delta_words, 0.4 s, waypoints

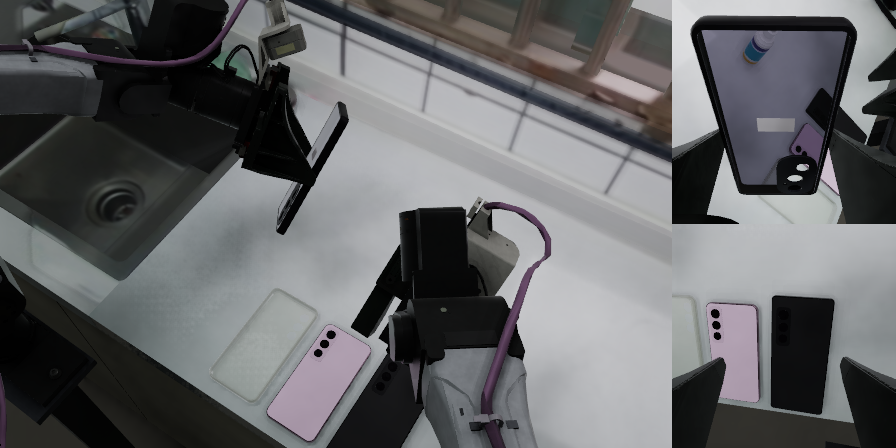R 86 645 292, 11 86 50, 84 19 -51, 86. L -35 577 498, 92 36 -16, 4 -50 -87, 77. Camera 769, 0 82 57, 100 0 0

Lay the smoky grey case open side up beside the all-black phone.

R up 10 away 13 tipaway 4 cw 2 tipleft 6 open 1 L right 9 up 41 near 22 tipaway 5 cw 18 tipright 15 close 41
